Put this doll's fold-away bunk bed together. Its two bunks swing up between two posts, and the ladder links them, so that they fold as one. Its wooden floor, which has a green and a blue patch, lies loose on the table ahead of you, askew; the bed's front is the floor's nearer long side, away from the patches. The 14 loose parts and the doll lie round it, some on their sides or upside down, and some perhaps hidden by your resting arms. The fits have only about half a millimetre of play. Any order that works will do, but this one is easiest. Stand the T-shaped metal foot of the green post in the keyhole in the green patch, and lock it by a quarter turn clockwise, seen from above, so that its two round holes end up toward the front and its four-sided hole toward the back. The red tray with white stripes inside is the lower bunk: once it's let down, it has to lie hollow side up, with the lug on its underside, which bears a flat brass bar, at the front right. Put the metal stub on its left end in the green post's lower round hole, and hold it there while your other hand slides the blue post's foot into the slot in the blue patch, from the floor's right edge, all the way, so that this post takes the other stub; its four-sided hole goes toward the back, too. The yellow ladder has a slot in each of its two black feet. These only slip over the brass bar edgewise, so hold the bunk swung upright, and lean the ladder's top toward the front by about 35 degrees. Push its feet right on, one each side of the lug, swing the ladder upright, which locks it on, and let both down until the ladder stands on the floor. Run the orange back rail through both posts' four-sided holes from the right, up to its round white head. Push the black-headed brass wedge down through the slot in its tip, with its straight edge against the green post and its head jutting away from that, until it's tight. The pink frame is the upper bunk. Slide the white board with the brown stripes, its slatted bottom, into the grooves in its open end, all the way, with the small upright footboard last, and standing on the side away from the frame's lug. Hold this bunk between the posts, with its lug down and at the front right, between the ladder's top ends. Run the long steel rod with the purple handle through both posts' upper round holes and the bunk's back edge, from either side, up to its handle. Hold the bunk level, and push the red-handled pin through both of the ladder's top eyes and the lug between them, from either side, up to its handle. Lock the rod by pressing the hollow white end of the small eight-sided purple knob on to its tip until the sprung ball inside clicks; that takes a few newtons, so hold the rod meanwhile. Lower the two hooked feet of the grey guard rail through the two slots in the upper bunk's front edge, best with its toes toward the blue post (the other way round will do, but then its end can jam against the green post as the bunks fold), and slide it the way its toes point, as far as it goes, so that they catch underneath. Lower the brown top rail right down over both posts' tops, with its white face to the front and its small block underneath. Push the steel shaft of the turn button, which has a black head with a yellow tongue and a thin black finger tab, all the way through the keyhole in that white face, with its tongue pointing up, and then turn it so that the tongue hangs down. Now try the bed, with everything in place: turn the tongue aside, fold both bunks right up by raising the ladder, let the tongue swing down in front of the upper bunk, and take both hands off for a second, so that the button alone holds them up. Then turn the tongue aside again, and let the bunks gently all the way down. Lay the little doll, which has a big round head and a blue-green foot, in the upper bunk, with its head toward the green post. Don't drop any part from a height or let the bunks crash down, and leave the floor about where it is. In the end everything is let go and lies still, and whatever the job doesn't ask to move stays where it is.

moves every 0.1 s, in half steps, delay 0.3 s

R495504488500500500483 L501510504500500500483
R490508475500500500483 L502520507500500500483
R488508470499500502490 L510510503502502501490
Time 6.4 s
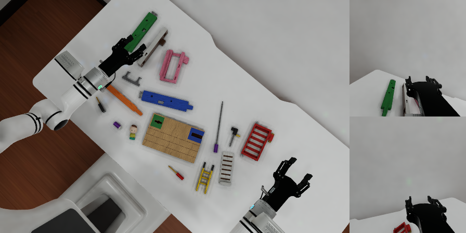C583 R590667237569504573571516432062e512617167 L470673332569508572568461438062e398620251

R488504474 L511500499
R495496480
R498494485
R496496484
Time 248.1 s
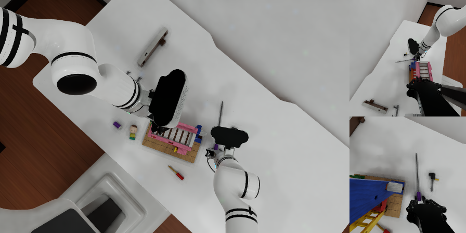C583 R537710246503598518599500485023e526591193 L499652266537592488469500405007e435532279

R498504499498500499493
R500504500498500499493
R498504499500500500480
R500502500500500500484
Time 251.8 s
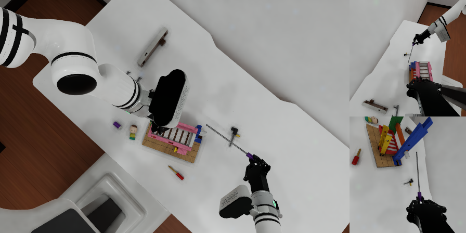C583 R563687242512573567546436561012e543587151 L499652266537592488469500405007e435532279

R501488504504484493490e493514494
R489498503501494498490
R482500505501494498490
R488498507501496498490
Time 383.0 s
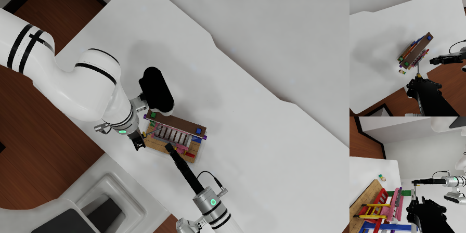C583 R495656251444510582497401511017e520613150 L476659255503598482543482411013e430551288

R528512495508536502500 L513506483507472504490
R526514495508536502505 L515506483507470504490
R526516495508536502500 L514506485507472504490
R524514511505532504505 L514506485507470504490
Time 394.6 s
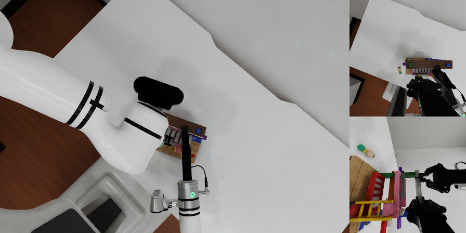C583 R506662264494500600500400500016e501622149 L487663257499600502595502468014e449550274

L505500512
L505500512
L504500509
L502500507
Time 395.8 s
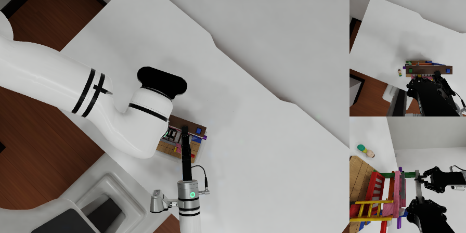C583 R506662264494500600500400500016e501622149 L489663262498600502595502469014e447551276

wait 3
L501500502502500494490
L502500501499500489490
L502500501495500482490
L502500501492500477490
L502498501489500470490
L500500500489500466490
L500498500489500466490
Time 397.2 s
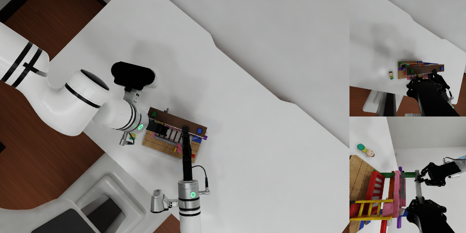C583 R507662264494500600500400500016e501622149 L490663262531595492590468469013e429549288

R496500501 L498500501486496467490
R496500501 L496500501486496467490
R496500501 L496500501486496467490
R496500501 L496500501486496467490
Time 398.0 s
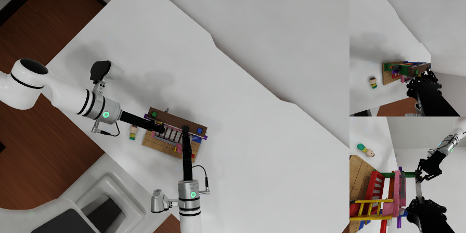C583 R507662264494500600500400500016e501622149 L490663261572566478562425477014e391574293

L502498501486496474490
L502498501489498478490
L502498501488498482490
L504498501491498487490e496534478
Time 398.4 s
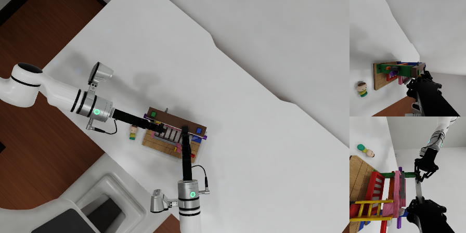C583 R506662264494500600500400500016e501622149 L490663261585546473543411484014e382585287

L504498501494496492490e495526482
L502500501497496497490
hold
hold
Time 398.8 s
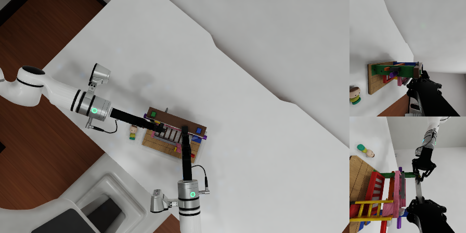C583 R506662264494500600500400500016e501622149 L490663261589534471532406488014e382592283

hold
R500500500500500500514 L502498501496498499514
R500500500500500500507 L502498501496498499507
hold
R504494501 L504492493
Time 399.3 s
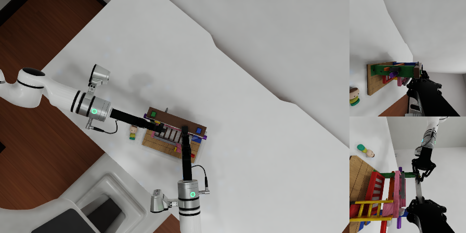C583 R506662264494500600500400500016e501622149 L490663262590533471531406488014e381593282

R504496501 L504494495
R504496501 L503496497
L501496496
R500500477494490507505 L480490505500500500505
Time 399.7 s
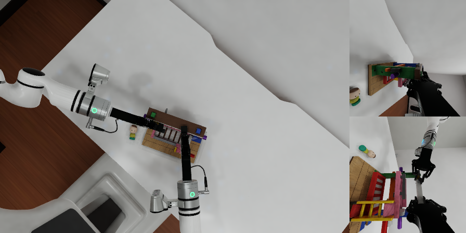C583 R506663264493500600500400500023e501621149 L490664262590533472532406490020e381593282

R499502452486482513505 L459482512500500500505
R508512440479484515500 L445478520504500509496
R514516442476488520500 L443470520505502518500
R519518453473496522500 L472470513509502527491
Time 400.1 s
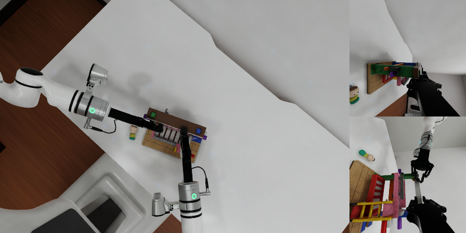C583 R505662261489502599505400503025e504620146 L488662262590532472531405490023e380591282

R525518463473502524500 L503474505513502535494
R524518471475506524500 L518468496515504535491
R527518476473506522500 L517472498515504535494
R524516480475508524505 L528484497515504529490
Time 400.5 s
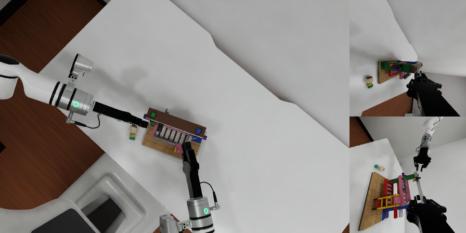C583 R508665251481517597522405521027e514613135 L481657264584547473545412488015e376577287

R524514482475510522505 L539494494515506523494
R519514484475512522505 L536508489507506512500
R518512486475512524500 L536516489
R514512485475512524500 L518516495
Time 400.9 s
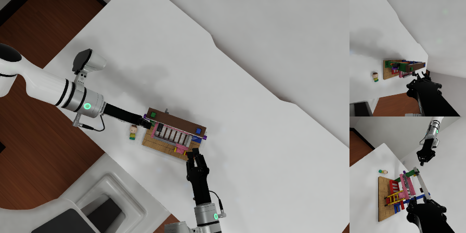C583 R513669247482532593542417536030e522606131 L484654263569568476565427481000e387561294

R514510487475512522500 L505504497
R509508490477514523500 L502500501
R508506492478516521500
R505506491477516523505
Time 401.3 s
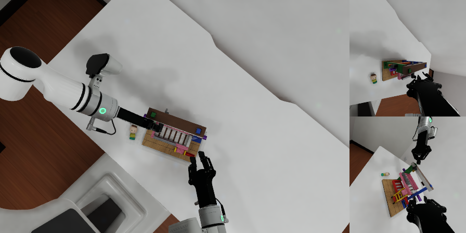C583 R516672244484545588560434545033e529599130 L489656261567571476567429478000e396561295

R505506491477516523505
R504506493478518521500
R500504494478518521500
R495504495478518521500
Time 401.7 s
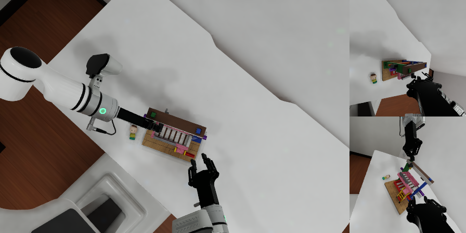C583 R517673242485557581577455546036e535593132 L489656261567571476567429478000e396561295

R499502496478520519500
R495504496480522519500
R493504496480522519500
R488506497480524519506e514490531
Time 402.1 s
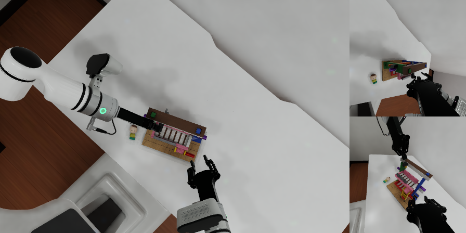C583 R517674240486567573589476539038e539588137 L489656261567571476567429478000e396561295

R488506499481524518506e510496532
R484510498482522512505
R478512498482528514500
R468520497484530512500
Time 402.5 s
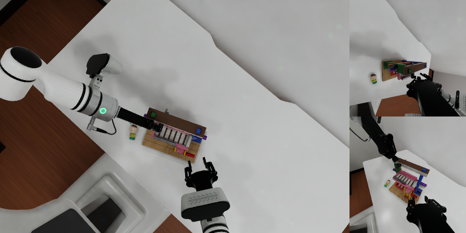C583 R516676239488576564597495523041e541587141 L489656261567571476567429477000e396561295

R464524496485532510500
R449532497488534507506e447576521
R446534500493532502506
R456522502498516501500
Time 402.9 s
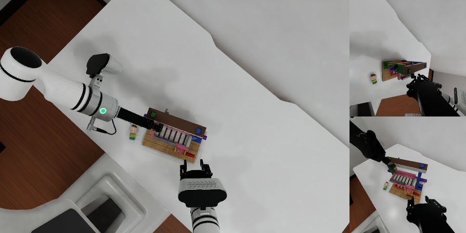C583 R513679238495583555600505501044e537594145 L489656261567571476567429477000e396561295

R467522506498514499500
R479528507499518496500
R474530505499516498500
R480524505501514498500
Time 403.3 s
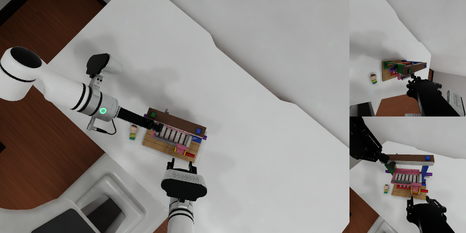C583 R506685238504586552598506482050e527608148 L489656261567571476567429477000e396561295

R485514502501508498500
R493512504501504498500
R500512508503502497500
R500514506503502497500e498502508
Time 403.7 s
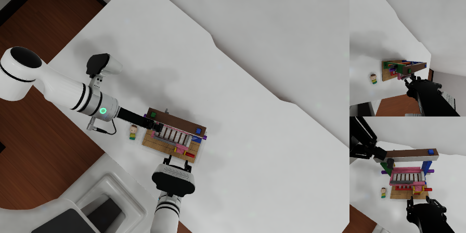C583 R502690239512585551596504471050e518615150 L489656261567571476567429477000e396561295

R498514506501502496500e499502510
R502510509502500494500
R500508508
R499506504
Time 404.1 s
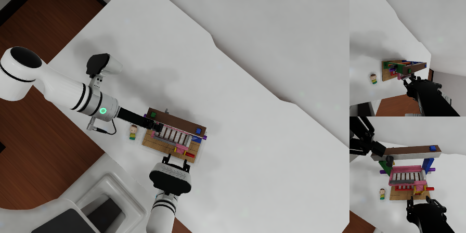C583 R502693240515584551595502468050e515616151 L489656261567571476567429477000e396561295

hold
hold
hold
R500510508502500499500 L505504497
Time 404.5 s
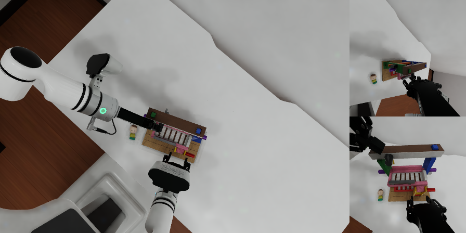C583 R503694241517584552595501468050e514617152 L489656261567571476567429477000e396561295

R500520515 L509508496
R501524513 L512510495
R503520513 L512510493
R503516511501500498494 L512510493
R502512509501500498494e509496519 L512510493
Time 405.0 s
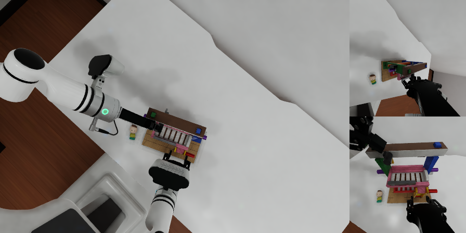C583 R503697243517583553595500468050e513617153 L491657261567571476567429478000e397562295

R500508508e514492518 L505508497
R503504505 L498502499
R502504501500500500495 L493502502
R500502500500500500495 L491502504
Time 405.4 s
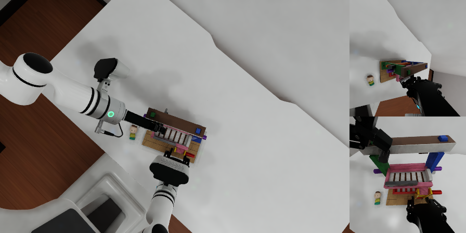C583 R503700245518583553595500468045e513617156 L493659260567571476567429478000e399565295

R500500500500500500460 L486502505
R500500500500500500460e511494507 L484502504
R500500500500500500466e512492509 L482504505
R500500500500498500466 L481506507
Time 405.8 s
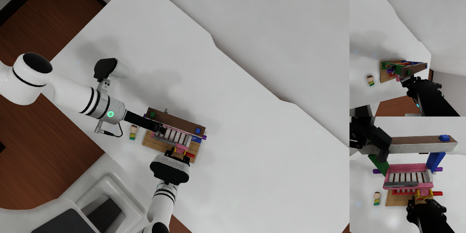C583 R503700245518583553595500468038e514617157 L493659260567570476566429477000e399565295

R500500500500500500466 L481510507
L481514509
L483518510
L483520510
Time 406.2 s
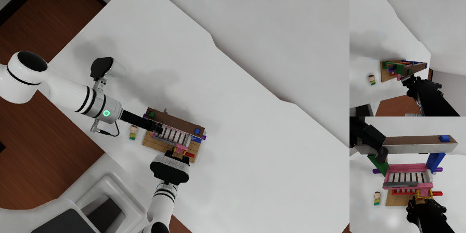C583 R503700245518583553595500468036e515616158 L491658260568570476566428477000e397564295

L493510502
Re512492509 L494508498
Re514492510 L497506497
L497504497
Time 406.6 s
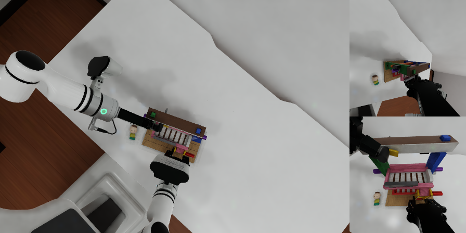C583 R503700245518583553595500468036e516616158 L488661262567571477567429477000e395565295

hold
hold
hold
hold
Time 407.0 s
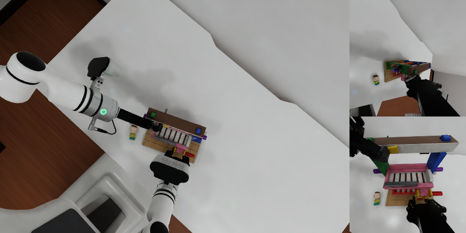C583 R503700245518583553595500468036e517615159 L488662262567571477567429477000e395566295

hold
hold
hold
R501496498
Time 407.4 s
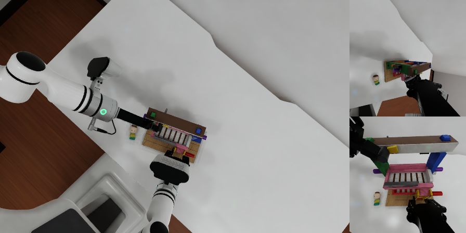C583 R503700245518583553595500468036e517615159 L488662262567571476567429477000e395566295

R499490496
R499482496
R499478498
R501470498
R502464501e522484510
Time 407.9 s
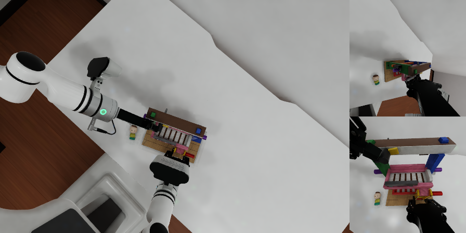C583 R503699245518583553595500468036e518615159 L488662262567571476567429477000e395566295

R503464505e522484516
R504464509
R505464514
R506466516
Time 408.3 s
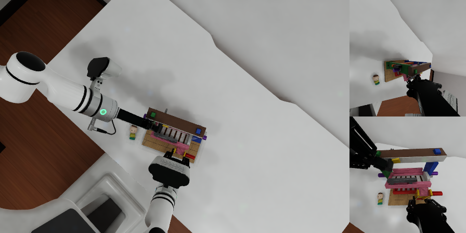C583 R503693245518583553595500468036e520613160 L488662262567571476567429477000e395566295

R507468521
R508468523
R509470527
R509474529
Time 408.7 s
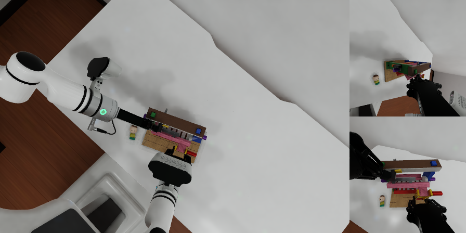C583 R504686247518583553595500468036e523611163 L488662262567571476567429477000e395566295

R508482525
R507488521e511484522
R506490516e511486520
R505494512
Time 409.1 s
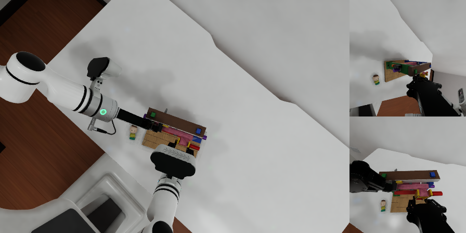C583 R506681252518583553595500468036e525608168 L488662262567571476567429477000e395566295

R503494511
R505494514
R505496512
R504496509
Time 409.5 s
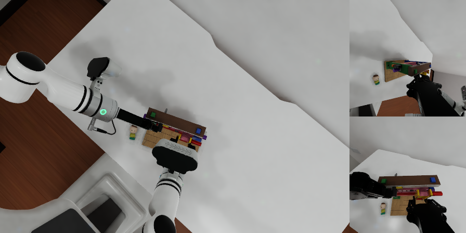C583 R507679255518583553595500468036e526606171 L488662262567571476567429477000e395566295

R502498507
R500498506
R501498504
hold
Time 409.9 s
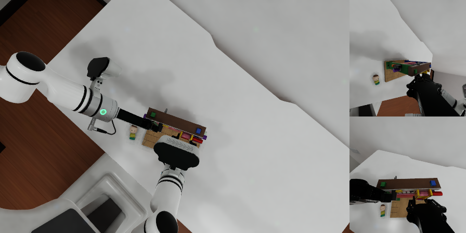C583 R507679257518583553595500468036e526606172 L488662262567571476567429477000e395566295

hold
L495500503
L488500505
L483500508
L483500508
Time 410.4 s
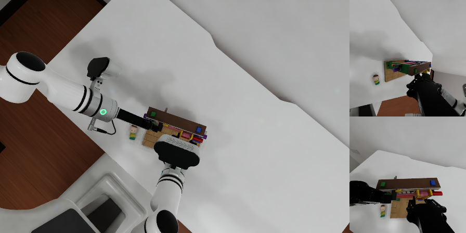C583 R508679257518583553595500468036e526606173 L488662262567571476567429477000e395566295

L493498504
L501494502
L506490502
L508486502
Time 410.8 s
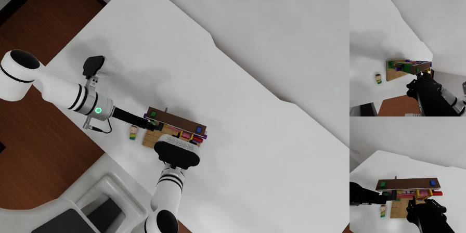C583 R508679257518583553595500468036e526606173 L485662262567571476567429477000e393565295

L510484501
L514480502
L514480502
L512482501
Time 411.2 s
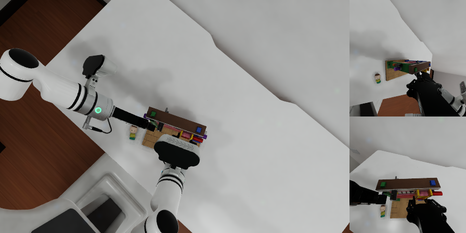C583 R508679257518583553595500468036e526606173 L486660262567570476567429478000e393563295

L508488500
L508490502
L506492502
L503492503
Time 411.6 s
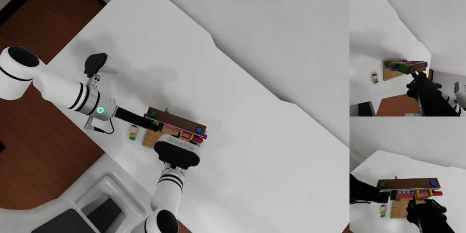C583 R508679257518583553595500468036e526606173 L488656262567570476567429477000e395561295

L503496503
L503498503
hold
hold
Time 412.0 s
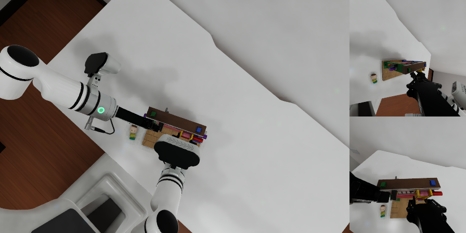C583 R508679257518583553595500468036e526606173 L489655261567571476567429477000e396560295

R498500499
R499500498
R498502493
R496502491
R496502491
R500502494
R499502496500500500514
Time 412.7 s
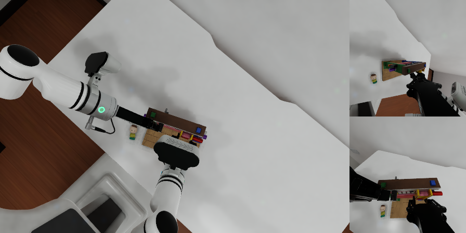C583 R507679257518583553595500468036e526606172 L489655262567571476567429477000e396559295

R499502496500500500507
R499502496
R499502496
hold
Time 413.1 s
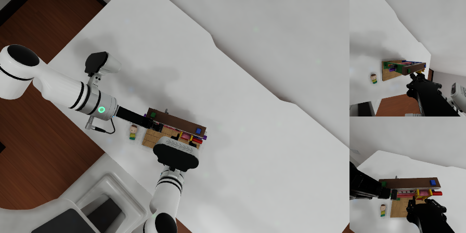C583 R507679256518583553595500468040e526606171 L489655262567571476567429477000e396559295

hold
R499496496500500500505
R497492495500500500505
R496486491500500500505
R497482487
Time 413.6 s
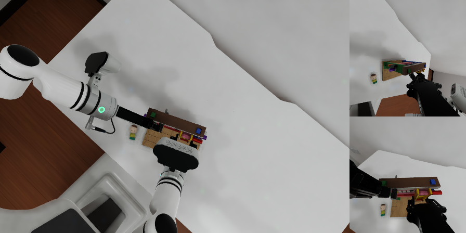C583 R507679256518583553595500468043e526606171 L489655262567571476567429477000e396559295

R497480487
R499482489
R499488496
R502496499
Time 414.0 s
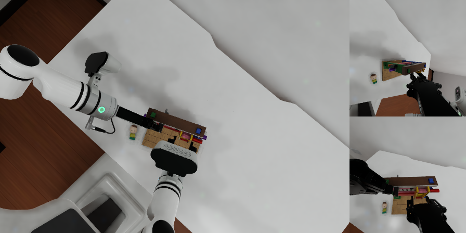C583 R506676253518583553595500468048e527606170 L489655262567571476567429477000e396559295

hold
hold
hold
hold
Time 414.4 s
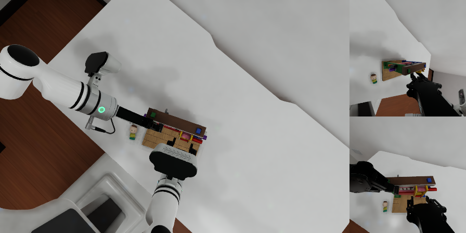C583 R506674252518583553595500468048e527605170 L489655262567571476567429477000e396559295

hold
hold
hold
hold
hold
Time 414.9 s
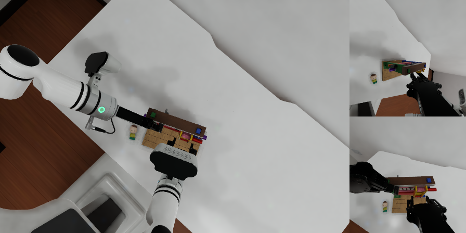C583 R506674252518583553595500468048e527605170 L489655262567571476567429477000e396559295

hold
hold
hold
hold
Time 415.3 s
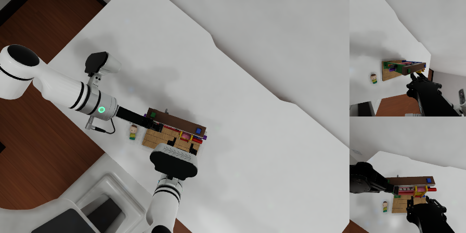C583 R506674252518583553595500468048e527605170 L489655262567571476567429477000e396559295

hold
hold
hold
R502506509
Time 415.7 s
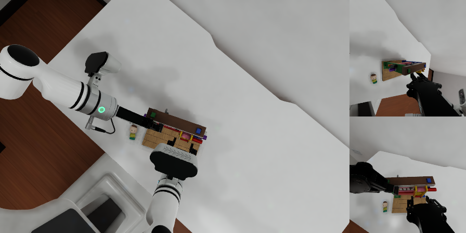C583 R506674252518583553595500468048e527605170 L489655262567571476567429477000e396559295

R502512515501502498500
R503510513
R499508510
R502512509
